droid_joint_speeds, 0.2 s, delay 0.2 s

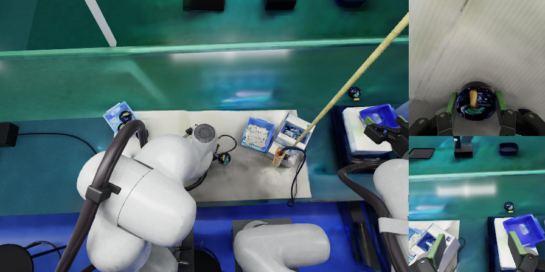R joints 2 -56 -58 -154 -2 155 -53, 351 -542 380, 83 1 -56, 1 -100 -1, 91. L joints -38 11 7 -157 0 167 -66, 336 3 12, 0 2 -100, 60 -80 -2, 56. Camera 63 -5 1114, 33 0 -95, -3 -100 -2

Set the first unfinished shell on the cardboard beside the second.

[0.00, 0.00, 0.00, 0.00, 0.00, 0.00, 0.00, 0.00, -0.03, 0.00, 0.02, 0.00, -0.02, 0.00, 0.02, 0.82]
